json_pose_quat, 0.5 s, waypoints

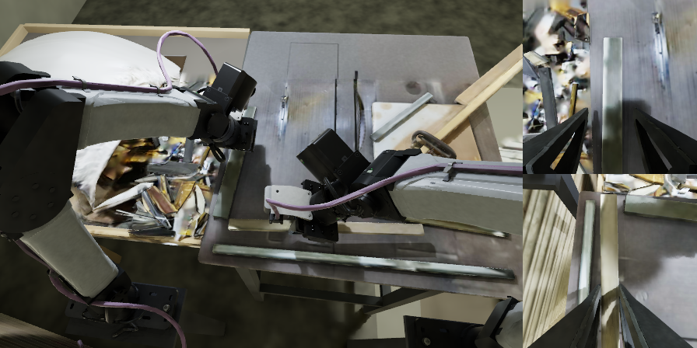R 171 7 55, -5 50 -86, 100 8 -1, 21. L 374 153 48, 48 -1 -87, -6 -100 -2, 58. Camera -29 12 619, 47 11 -87, 12 -99 -6
{"right": {"position": [0.171, 0.007, 0.055], "rotation": [0.195, -0.656, -0.708, -0.175], "gripper": 0.021}, "left": {"position": [0.374, 0.153, 0.048], "rotation": [0.000, -0.968, 0.031, -0.250], "gripper": 0.058}}

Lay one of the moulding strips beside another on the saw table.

{"right": {"position": [0.156, 0.038, 0.056], "rotation": [0.194, -0.670, -0.696, -0.172], "gripper": 0.009}, "left": {"rotation": [0.001, -0.968, 0.031, -0.250]}}
